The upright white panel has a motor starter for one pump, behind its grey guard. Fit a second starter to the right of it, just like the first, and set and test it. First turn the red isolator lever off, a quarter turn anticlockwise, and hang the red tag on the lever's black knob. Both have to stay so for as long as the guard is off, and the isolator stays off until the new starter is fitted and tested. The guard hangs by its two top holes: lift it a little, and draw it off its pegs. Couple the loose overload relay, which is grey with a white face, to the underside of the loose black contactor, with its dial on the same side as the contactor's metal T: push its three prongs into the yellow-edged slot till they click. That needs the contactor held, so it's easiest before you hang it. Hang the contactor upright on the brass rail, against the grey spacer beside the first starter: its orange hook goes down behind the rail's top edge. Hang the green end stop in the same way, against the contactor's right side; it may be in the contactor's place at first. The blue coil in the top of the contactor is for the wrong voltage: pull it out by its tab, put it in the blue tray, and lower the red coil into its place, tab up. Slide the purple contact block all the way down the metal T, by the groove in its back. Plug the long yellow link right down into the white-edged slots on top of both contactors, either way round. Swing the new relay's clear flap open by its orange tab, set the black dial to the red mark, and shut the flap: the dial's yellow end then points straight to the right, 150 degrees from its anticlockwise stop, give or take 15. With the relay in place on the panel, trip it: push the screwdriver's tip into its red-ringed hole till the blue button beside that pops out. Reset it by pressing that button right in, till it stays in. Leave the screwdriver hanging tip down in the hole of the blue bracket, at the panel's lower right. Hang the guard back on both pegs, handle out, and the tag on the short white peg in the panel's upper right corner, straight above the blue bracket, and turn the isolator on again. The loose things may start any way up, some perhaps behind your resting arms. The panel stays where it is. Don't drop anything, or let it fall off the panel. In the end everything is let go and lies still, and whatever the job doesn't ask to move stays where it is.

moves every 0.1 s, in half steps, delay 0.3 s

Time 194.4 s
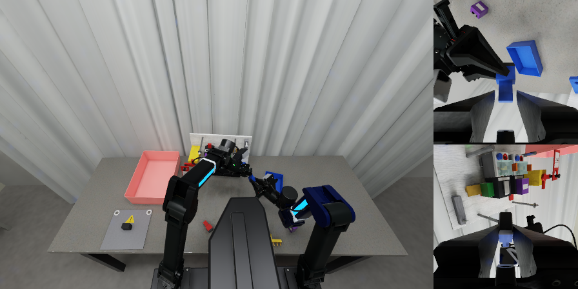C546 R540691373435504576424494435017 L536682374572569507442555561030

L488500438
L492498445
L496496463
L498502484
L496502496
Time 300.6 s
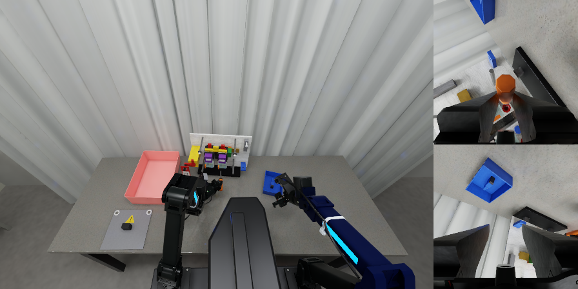C546 R575692354492577563409521463044 L505719388562536570448586502019

L516500486498510496490
L509498493500506498490
L504498496
hold
hold
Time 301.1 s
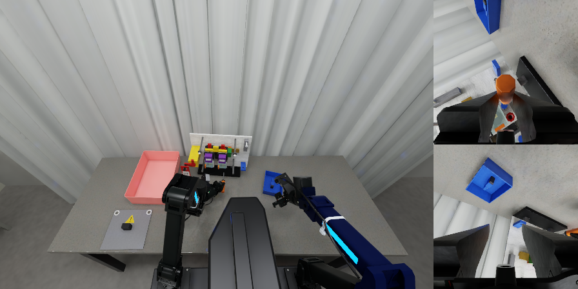C546 R575692354492577563409521463044 L508719384567535565450587504019

hold
hold
hold
hold
L502500500503502506490
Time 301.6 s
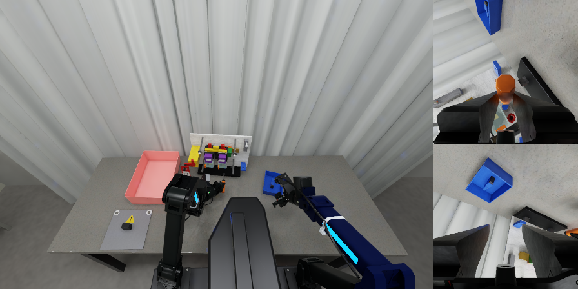C546 R575692354492577563409521463044 L509719384568535565450587505019

L502500500509504513490
L504500500516506524490
L506500501521508530490
L508500501522510536490
L506500503524510539490
L506500505524510539490
L506502505524510539490
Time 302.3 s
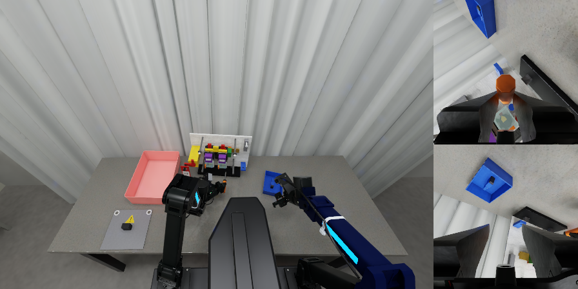C546 R575692354492577563409521463044 L510718384566538565438576518019

L506500505522510538490
L508498505522512538490
L508498505522512538490
L508500505522514538490
L508500505520514540490
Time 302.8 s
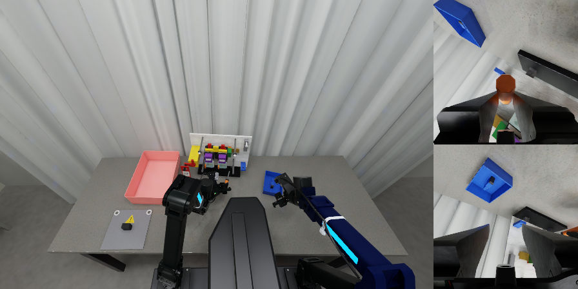C546 R575692354492577563409521463044 L513717385560544567422548540019

L507498507520514540490
L505498507520514538490
L508500505520514538490
L508498505520514538490
L507496507520514540490
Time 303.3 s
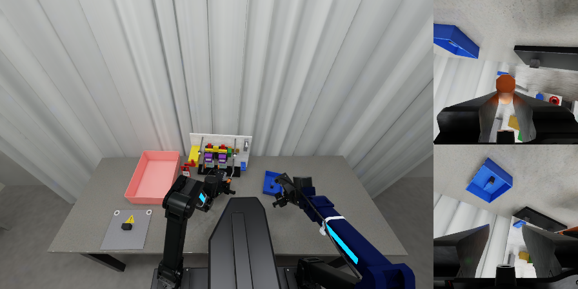C546 R575692354492577563409521463044 L516717386555549567418516555019

L507496509518516540490
L507496509518516540490
L507496507516516538490
L509496507516516538490
L509496509516518538490
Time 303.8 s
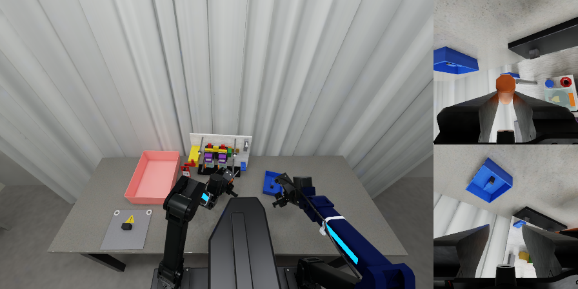C546 R575692354492577563409521463044 L518715387549554568427483566019

L509496509516518538490
L509494509516518540490
L509494509516518540490
L509494507514518540490
L507496509514518538490
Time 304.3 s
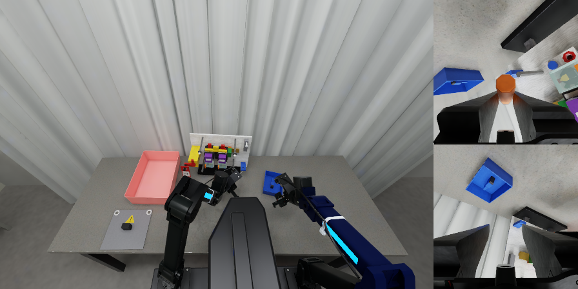C546 R575692354492577563409521463044 L521714389543558569447455572019

L507496509514520538490
L509494509514520538490
L509496509512520539490
L509500509510520539490
L507502509510520539490
